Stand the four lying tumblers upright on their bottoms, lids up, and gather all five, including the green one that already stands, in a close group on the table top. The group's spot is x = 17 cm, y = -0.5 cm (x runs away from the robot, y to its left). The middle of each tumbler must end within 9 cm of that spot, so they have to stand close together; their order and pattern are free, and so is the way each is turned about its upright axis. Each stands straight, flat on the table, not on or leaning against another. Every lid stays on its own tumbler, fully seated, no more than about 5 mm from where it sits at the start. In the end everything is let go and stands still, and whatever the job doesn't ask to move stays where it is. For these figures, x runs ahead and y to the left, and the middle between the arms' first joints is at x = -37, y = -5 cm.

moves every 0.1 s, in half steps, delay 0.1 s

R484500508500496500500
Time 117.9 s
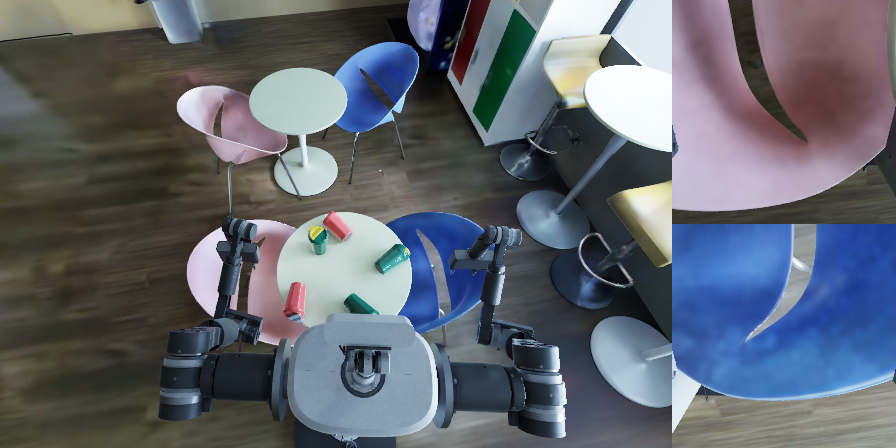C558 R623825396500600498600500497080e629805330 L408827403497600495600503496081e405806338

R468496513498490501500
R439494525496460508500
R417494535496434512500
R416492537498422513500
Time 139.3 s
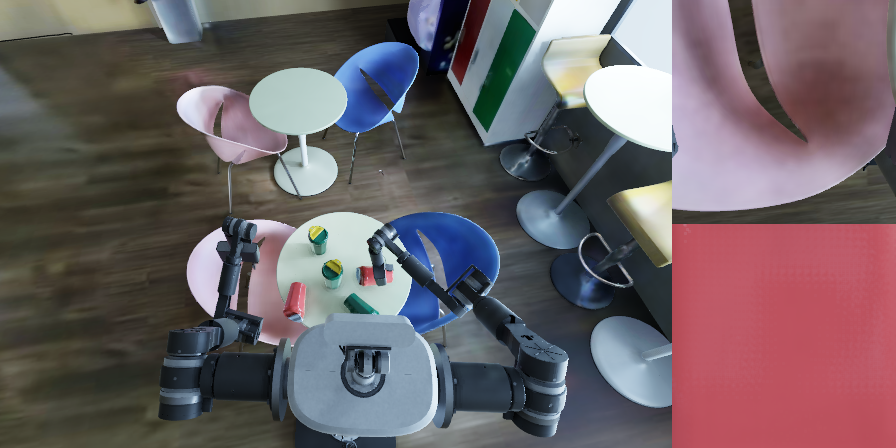C558 R547854405517599501505500400072e603786352 L408827403497600495600503496081e405806338

R500476532507508552490
R500488532506508555490
R500496530506508555490
R498500530504508556490e541552440
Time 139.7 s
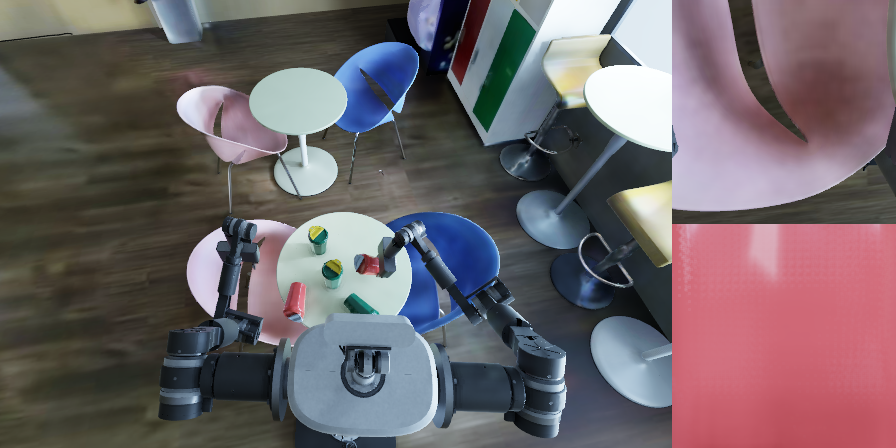C558 R544848412477597507499507400072e617793346 L408827403497600495600503496081e405806338

R495504529502508556490e523552437
R490506527500510557490
R489508525499508558490
R485508524499506558490
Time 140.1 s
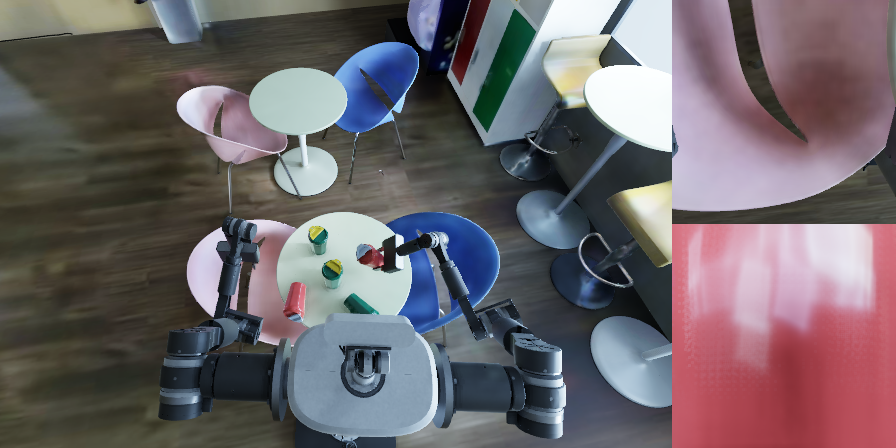C558 R540846419439578511492508401071e622802335 L408827403497600495600503496081e405806338

R478508522499506558490
R471506520499506558490
R460508514497504552490
R453508510497502546490
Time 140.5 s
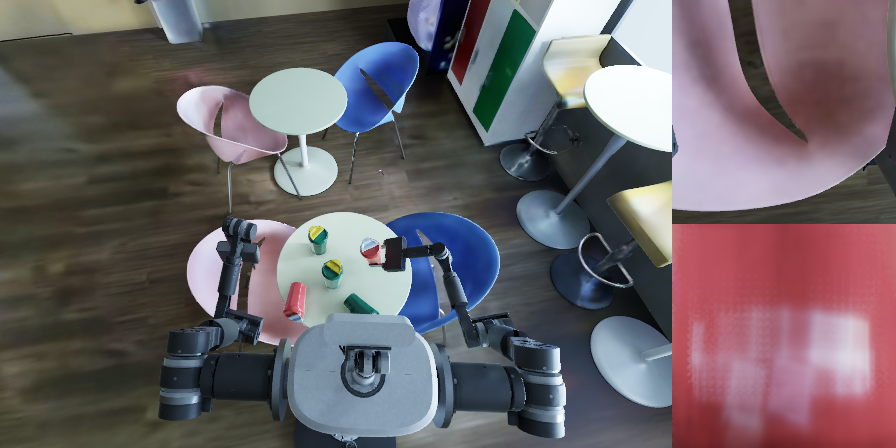C558 R535848424411543514486503401071e616806330 L408827403497600495600503496081e405806338

R454506503496502527490
R461504498498502511490
R480500496
R493500498
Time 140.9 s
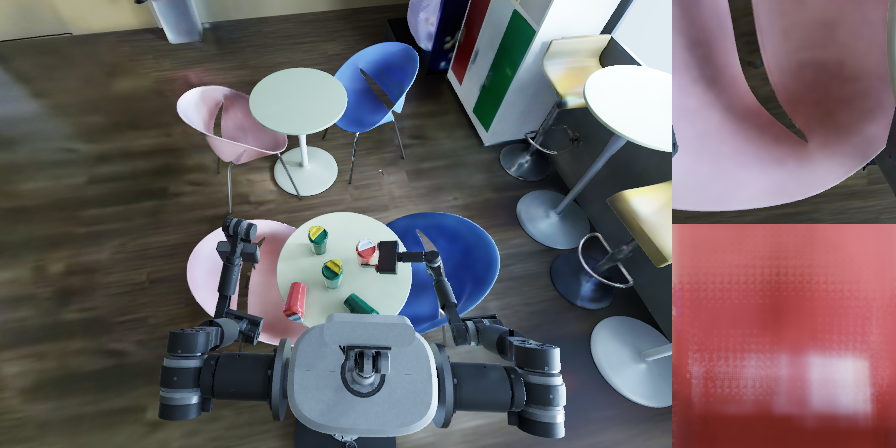C558 R528849424406531514485500401071e608806331 L408827403497600495600503496081e405806338

Re489500499
hold
hold
hold
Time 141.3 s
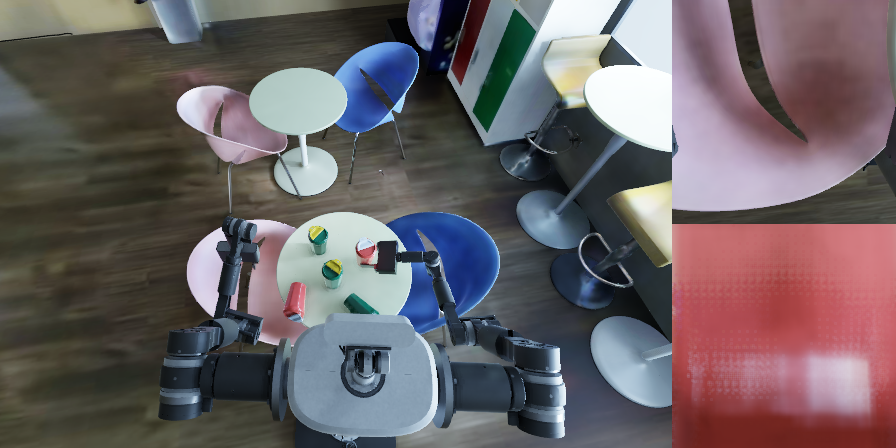C558 R527849424406531515485500401071e607806331 L408827403497600495600503496081e405806338

hold
hold
hold
hold
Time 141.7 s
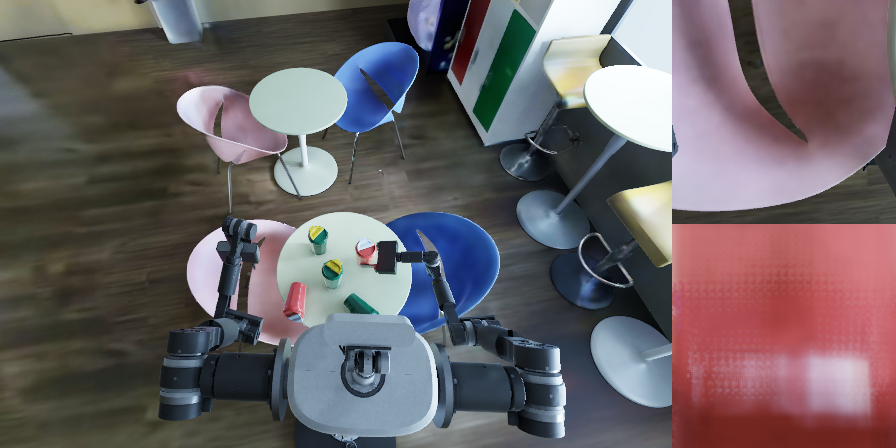C558 R527849424406531515485500401071e607806331 L408827403497600495600503496081e405806338

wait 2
R495506498
R488510496497498499490
R488516496
R491520499
R494518500
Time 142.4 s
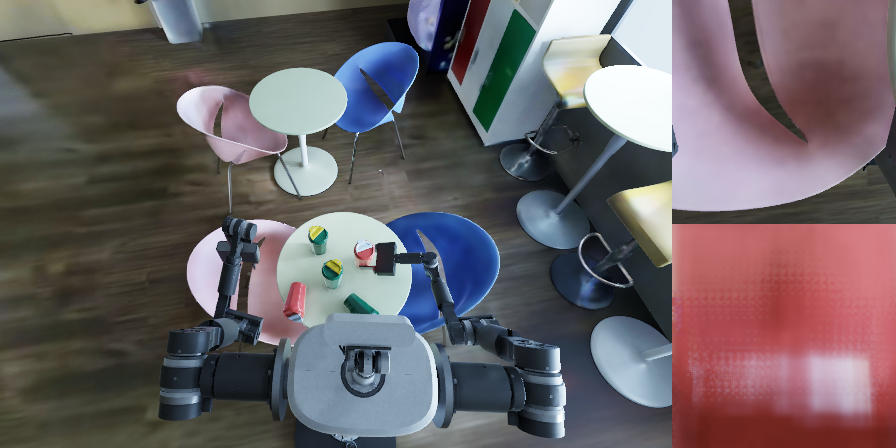C558 R526852423406532513486499401071e606805332 L408827403497600495600503496081e405806338

R496512499
R498506501
R500504500
hold
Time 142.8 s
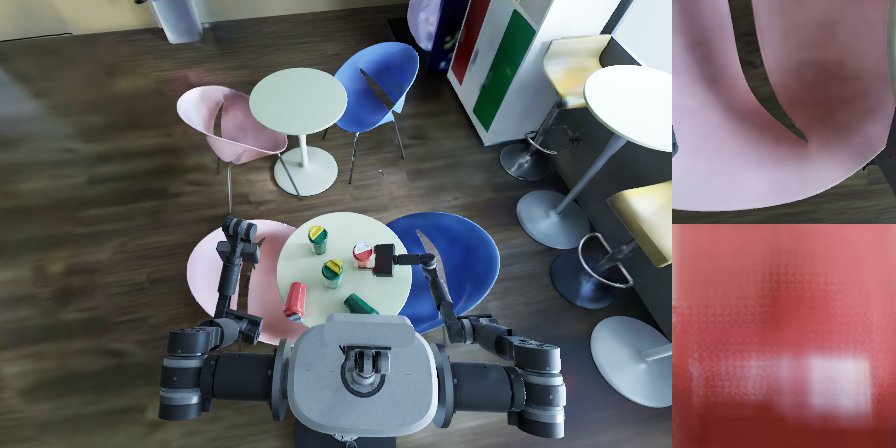C558 R525854423406532513486499401071e605804333 L408827403497600495600503496081e405806338

hold
hold
hold
R501500502500500500514 L514502510501494497500
R500500500500500500509 L528506520502488495500
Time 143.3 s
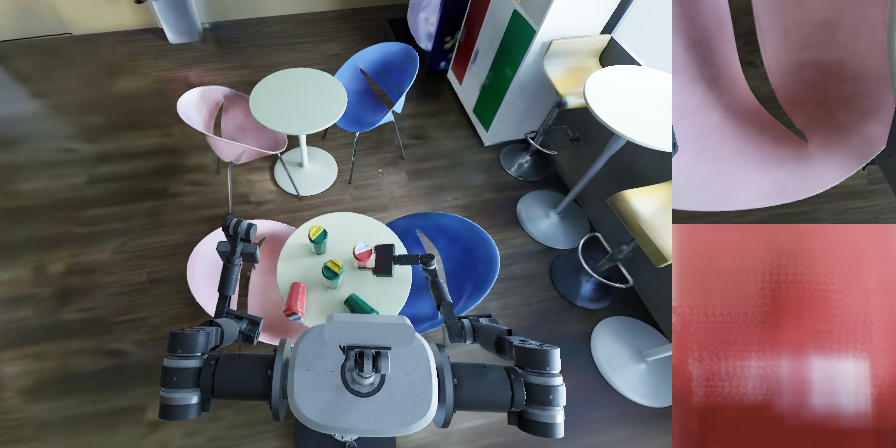C558 R525855423406532513486499401072e605804333 L408827403498600495600502497081e406806338

R500498500500500500506 L550504534502466482500
L564500544504444469500
R508500499 L569498546502434461500
R516498499 L565498541496430459500
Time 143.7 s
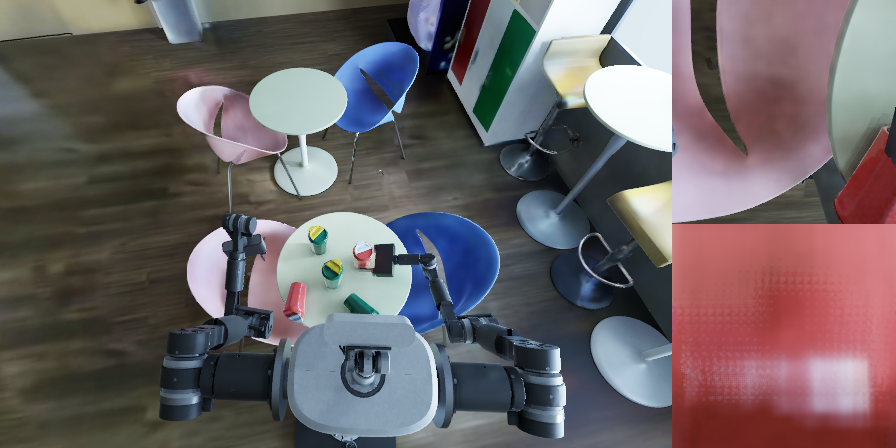C558 R525854423406531513486499401080e605805333 L417828410514599499595487528081e416805341

R552492493 L560500541492432458500
R587488487 L560502539488434458500e550482510
R601482486 L559506537483436455500e535484509
R599474487 L550510536479438457500
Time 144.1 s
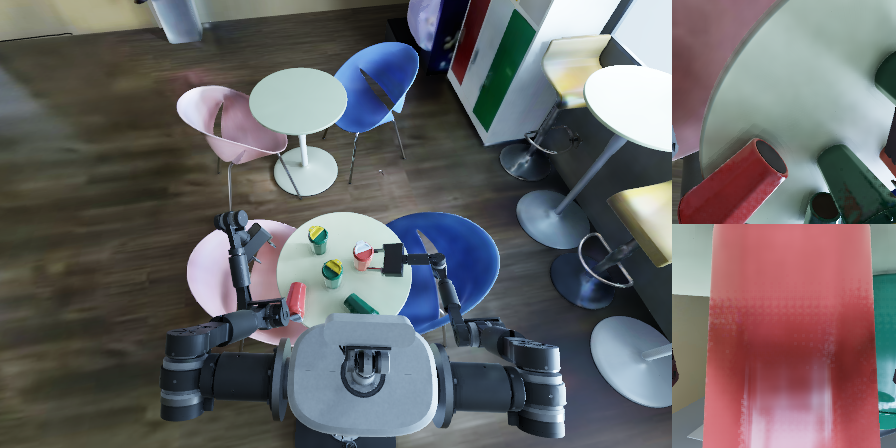C558 R539850421406531513486499401080e613807330 L431829420545589508555466576081e431800343

R571478491 L553516537474440454500
R542486494 L555518538471444453500e522486507
R520492497 L556526540465446453500e505490509
R506498498 L552538539460450452500
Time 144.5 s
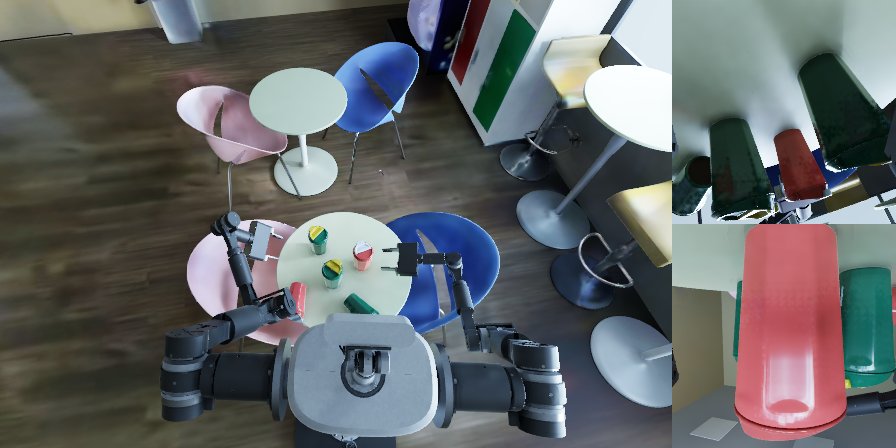C558 R549847420406531514486500401080e620808327 L441833427566574514511473596081e436797345

Re491502499 L554542541467462459500
L556540540471470465500
L545526527482482479500e488502502
L532512514492494490500e485510494
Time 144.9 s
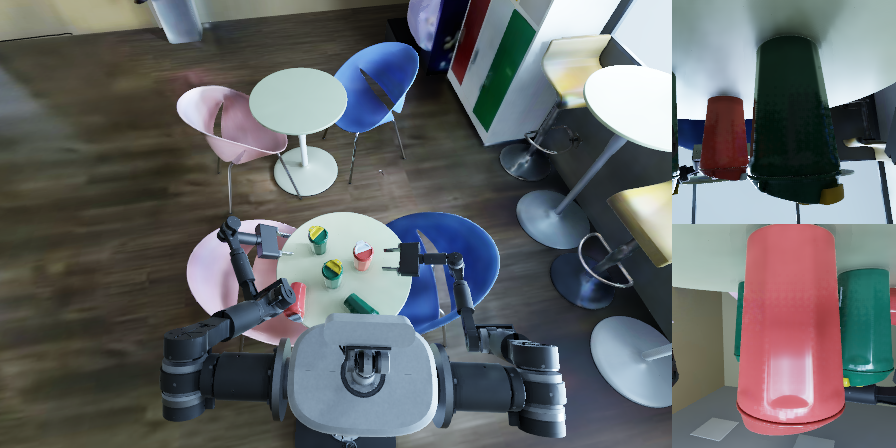C558 R550847420406531514485499401080e619809326 L452840436580557519479497598081e437794348

L512510504
L502504499
hold
hold
